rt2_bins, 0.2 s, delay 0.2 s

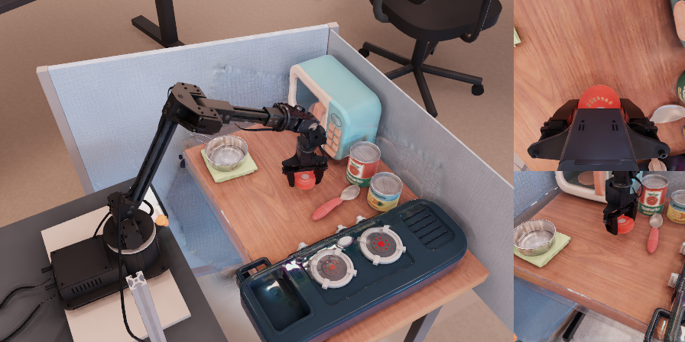R 382 8 39, -2 -1 -100, 95 -31 -2, 46. Camera -21 -607 869, 29 61 -74, 90 -44 -1

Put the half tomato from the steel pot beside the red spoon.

0 128 127 123 128 128 128 45
